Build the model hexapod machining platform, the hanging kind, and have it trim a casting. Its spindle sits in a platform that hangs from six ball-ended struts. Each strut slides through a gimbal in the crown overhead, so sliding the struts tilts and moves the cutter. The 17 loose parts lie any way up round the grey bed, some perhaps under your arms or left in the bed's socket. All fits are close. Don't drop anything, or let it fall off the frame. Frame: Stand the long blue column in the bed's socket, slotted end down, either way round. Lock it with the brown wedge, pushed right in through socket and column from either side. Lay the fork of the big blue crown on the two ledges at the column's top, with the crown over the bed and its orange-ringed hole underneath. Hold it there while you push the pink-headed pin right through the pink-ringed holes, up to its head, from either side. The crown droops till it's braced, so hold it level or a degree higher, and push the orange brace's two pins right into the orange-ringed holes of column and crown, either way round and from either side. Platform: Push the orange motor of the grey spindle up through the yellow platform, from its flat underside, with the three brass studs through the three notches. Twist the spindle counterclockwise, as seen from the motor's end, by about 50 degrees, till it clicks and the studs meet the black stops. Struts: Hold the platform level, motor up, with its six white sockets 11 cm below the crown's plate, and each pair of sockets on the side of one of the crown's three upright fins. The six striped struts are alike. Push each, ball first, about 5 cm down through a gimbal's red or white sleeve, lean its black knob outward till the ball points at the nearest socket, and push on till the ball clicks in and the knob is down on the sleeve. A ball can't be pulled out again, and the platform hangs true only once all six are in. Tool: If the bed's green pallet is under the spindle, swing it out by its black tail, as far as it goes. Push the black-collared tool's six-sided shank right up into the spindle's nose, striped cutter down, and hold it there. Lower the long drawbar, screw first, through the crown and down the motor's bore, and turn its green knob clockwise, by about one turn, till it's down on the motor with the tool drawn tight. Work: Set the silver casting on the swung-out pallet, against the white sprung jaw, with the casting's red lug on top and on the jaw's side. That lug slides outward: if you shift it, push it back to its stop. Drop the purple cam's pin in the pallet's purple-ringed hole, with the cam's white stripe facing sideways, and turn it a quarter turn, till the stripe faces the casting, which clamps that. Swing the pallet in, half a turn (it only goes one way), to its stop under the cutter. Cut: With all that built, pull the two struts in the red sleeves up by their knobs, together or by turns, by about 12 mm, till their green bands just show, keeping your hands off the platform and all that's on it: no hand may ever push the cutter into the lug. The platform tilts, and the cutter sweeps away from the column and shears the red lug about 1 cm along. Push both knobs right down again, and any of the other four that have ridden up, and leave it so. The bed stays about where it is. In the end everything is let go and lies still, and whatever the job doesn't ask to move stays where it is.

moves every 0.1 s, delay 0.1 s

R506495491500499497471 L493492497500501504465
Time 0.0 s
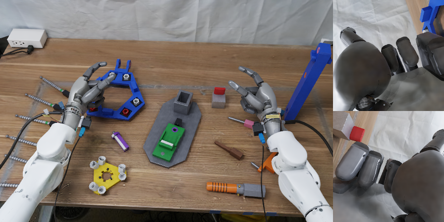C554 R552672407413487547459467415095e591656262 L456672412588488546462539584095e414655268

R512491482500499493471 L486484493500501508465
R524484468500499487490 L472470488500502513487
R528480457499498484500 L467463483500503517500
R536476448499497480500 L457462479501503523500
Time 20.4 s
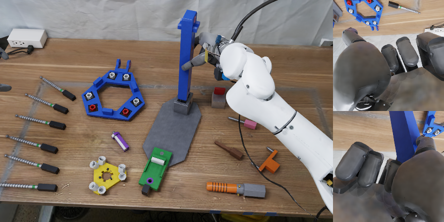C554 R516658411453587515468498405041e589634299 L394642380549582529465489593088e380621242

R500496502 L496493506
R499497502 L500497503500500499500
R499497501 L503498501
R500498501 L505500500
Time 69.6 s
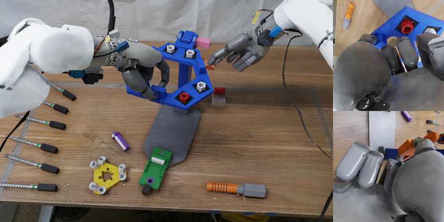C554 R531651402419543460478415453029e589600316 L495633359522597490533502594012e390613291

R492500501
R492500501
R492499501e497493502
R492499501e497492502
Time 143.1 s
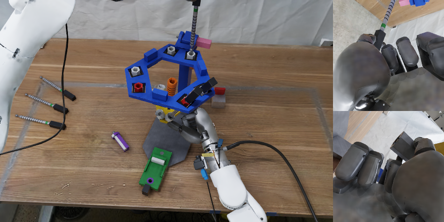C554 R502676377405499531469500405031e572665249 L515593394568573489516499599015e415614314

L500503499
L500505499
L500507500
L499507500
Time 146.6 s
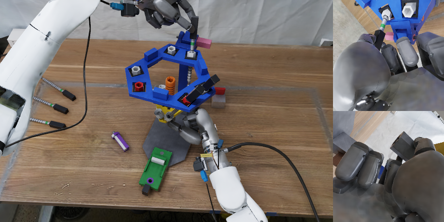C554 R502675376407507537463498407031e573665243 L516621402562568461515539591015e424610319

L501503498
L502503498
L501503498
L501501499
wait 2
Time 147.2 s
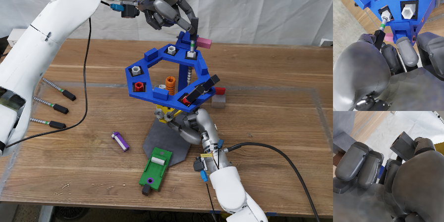C554 R503675376407507537463498407031e573665243 L516621401561568460515539591015e424610319

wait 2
L501502499499500501490
L502505499497500502490
L502507499497500503490
L501506499498500503490
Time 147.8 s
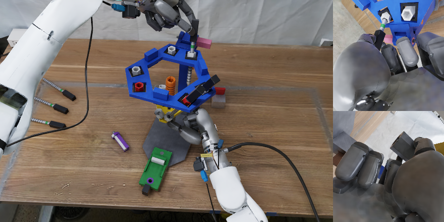C554 R503675376407507537463498407031e573665243 L516623401560568459514542590015e425610320

L500506498
L500506498
L500507497
L499508497e493500498
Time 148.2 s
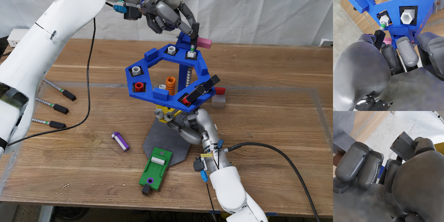C554 R503675376407507537463498407031e573665243 L516625400559569458513543589015e425609320

L499507497e493499498
L499508496
L500508496
L499510495
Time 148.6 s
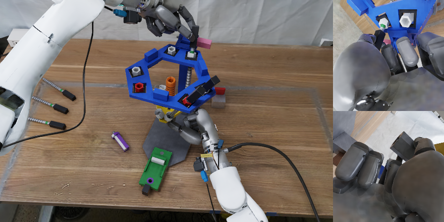C554 R503675376407507537463498407031e573665243 L516626400559569459513542590015e423610319

R499498500 L499512495
R499498500 L500513494
R499497501 L500514494
R499498501 L500511495
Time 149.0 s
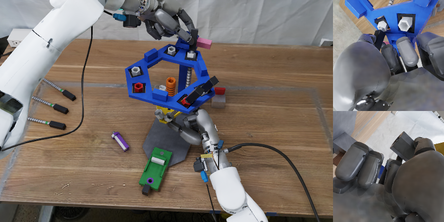C554 R503676376407507537463498407031e573665242 L516628399559569459513542590015e422611318

R500498501 L500510495
R500498501 L500510495
R500498501 L500510495
R500498501 L500500500500500500490
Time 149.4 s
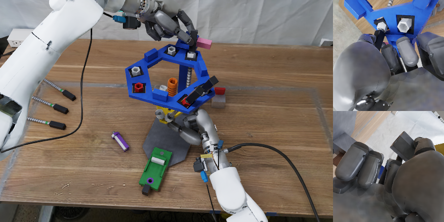C554 R503676376407507537463498407031e573665243 L515628399560569460513541590015e421612318

hold
hold
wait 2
L500501499500500500517
L500502499500500500517
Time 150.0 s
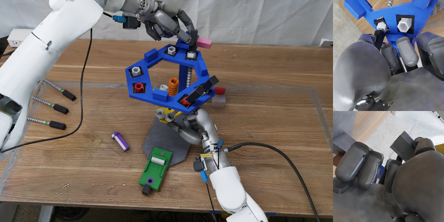C554 R502675376407507537463498407031e573665243 L515628399560569460513541590015e421612318

L500502499500500500514
R500503499
R500505499 L499499502
R500504499
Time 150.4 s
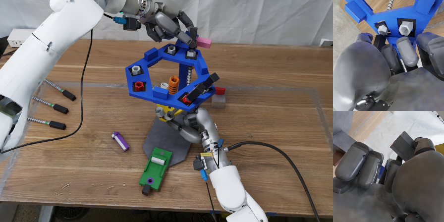C554 R502674376407506537463499407031e573665243 L516629398560569459513542590026e421612318

R500504499
R500504499 L493490505
R500503499 L488481508
R500503499 L471487518505498502500
R500502499 L458497524509497504500
L446516528512495506511
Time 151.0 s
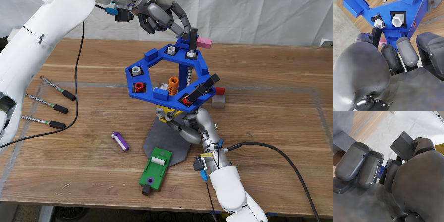C554 R502674376407507537463499407031e573665243 L509625402558572463512538592026e419610317

L443527528514495507511
L441536521513496509506
L442538515512497510500
L442539508512499512500
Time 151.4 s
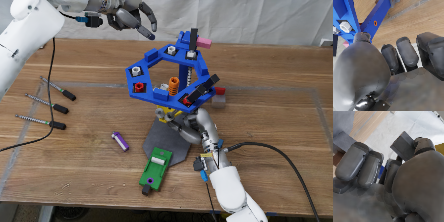C554 R502675376407507537463499407031e573665243 L486635413551584482503519598036e409613311

L442541503511500513500
L442542497509501514500
L443544494508501514500
L446546487507503515500
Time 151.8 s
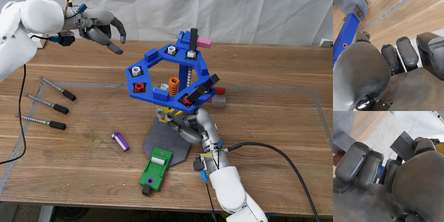C554 R502675376407507537463499407031e573665243 L462650416535594497500503600036e398615300

L448548481505504516500
L450549477503505516500
L451548475503506516500
L453548470501507517500
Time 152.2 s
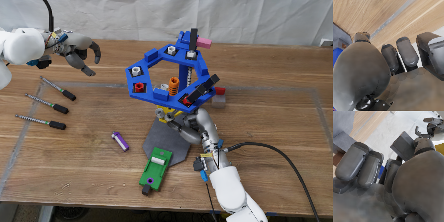C554 R502675376407507537463498407031e573665243 L441667410513599505507494600036e390615290

L455548466499508517500
L457547464498509516500
L457547462498509516500
L465543468498507513500
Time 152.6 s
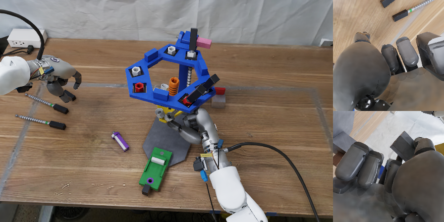C554 R502675376407507537463499407031e573665243 L420687397487599507521496598036e384613281

L474538474498505510500
L485531485498503505500
L490527491
L495519497
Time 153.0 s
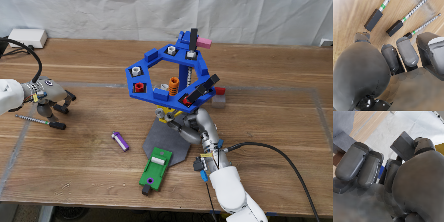C554 R502675376407507537463499407031e573665243 L413699391478597506526499596036e383613277

L496514498e504511500
L498507500e503509499
L499503500
L498500501
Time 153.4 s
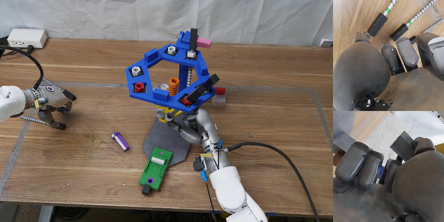C554 R502675376407507537463499407031e573665243 L412702390478597506527500596036e384616277

hold
hold
hold
hold
hold
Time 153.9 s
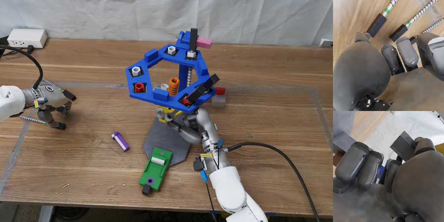C554 R502675376407507537463499407031e573665243 L412702390478597506526500596036e384616277

hold
L498511499500501501500
L495522499
L496528497
L496528497
L498519498
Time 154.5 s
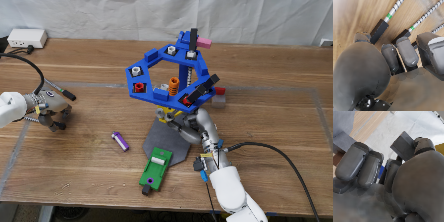C554 R502675376407507537463499407031e573665243 L410710391477597507527500596036e385619278

L499513499
L500506500
L500504499
L501502499499501500462
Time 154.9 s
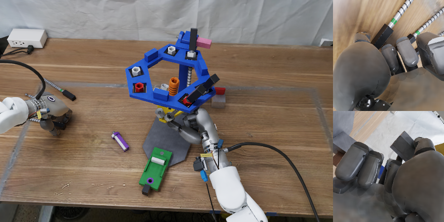C554 R502675376407507537463499407031e573665243 L409714390477597506527500596036e387621279

L501501499499501500462
L501500500500500500489
L500500500500500500489
L501500500500500500489
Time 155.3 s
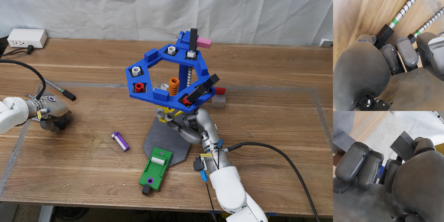C554 R502675376407507537463499407031e573665243 L410714390477597506527501596014e387621279

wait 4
L500489500
L501477501
L506458504501500497490
L512445507501500494490
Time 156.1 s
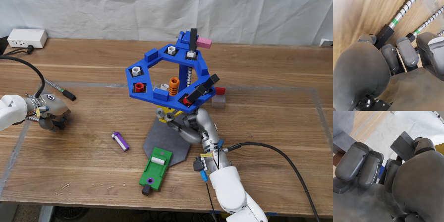C554 R502675376407507537463499407031e573665243 L410710389478598504527502596014e385618278

L518435508500500492490
L524431508500500490490
L527428509500501488490
L526429509499500488490
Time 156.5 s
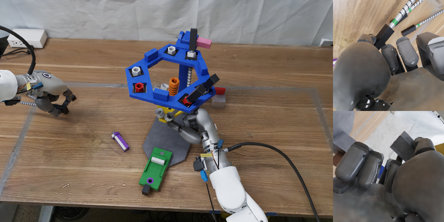C554 R502675376407507537463499407031e573665243 L419686390492600501526501596014e383612278

L525429509499500488490e501495507
L526429509500500488490e502497508
L529429509500499487490
L528431507499499487490
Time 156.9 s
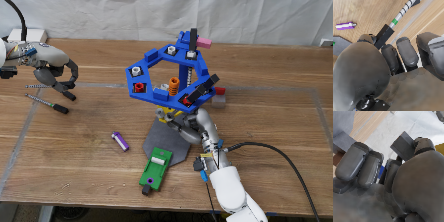C554 R502675376407507537463499407031e573665243 L431660391510599496526501596014e383609281

L532431508499500485490
L533433508499499485490
L533435508498499484490
L535434507498499484490e509500519
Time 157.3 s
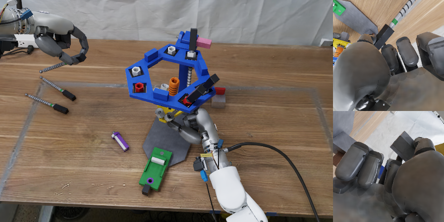C554 R502675376407507537463499407031e573665243 L446632392534594490526501597014e385607287

L537435507498499483490
L539436506498499482490
L543441506497499480490
L547444506497499479490
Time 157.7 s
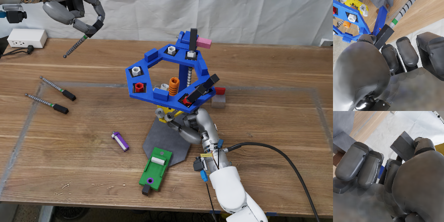C554 R502675376407507537463499407031e573665243 L462609394557581486524500597014e390608294

L551449505497499478490
L552450505496500476490
L556460505495500475490
L558468505495499474490
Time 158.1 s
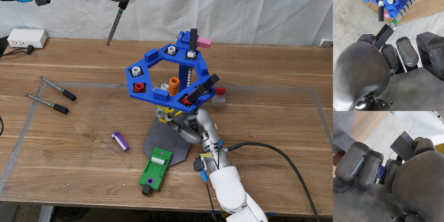C554 R502675376407507537463499407031e573665243 L481592396578560482523499597014e395611299

L551480503495500477490
L542488502495500481490
L528497503497499487490
L519504500498500491490
